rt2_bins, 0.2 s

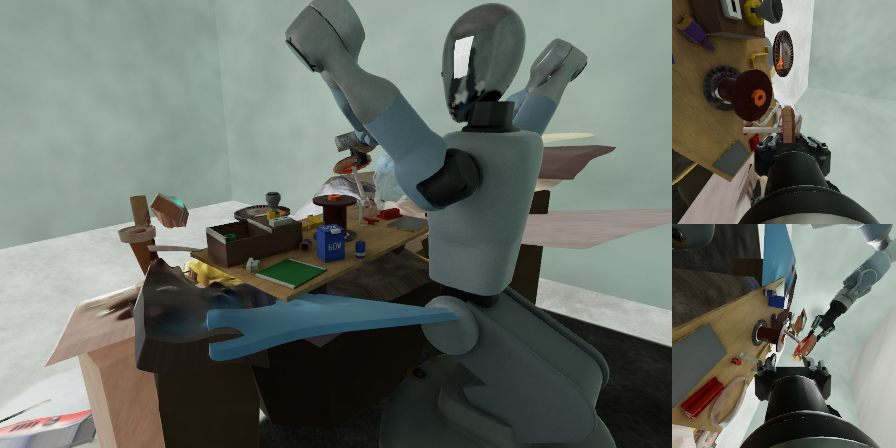R 358 -269 843, 59 77 -24, -4 32 95, 65. L 459 -87 888, 68 -60 -43, 47 -9 88, 26. Camera -327 901 1052, 63 -72 -29, -75 -66 -1

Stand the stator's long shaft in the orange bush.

0 128 128 128 128 128 128 94 137 139 134 124 102 118 255
